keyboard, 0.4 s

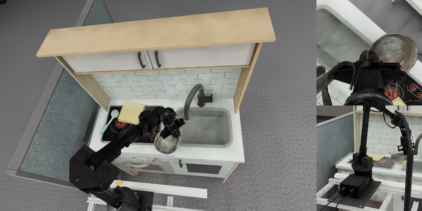R -61 669 263, 17 98 -9, -83 9 -55, 5. Camera 828, -16 85 50, 98 19 0

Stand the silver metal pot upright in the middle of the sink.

> d45 f3 s6 k3 e1 l1 x5
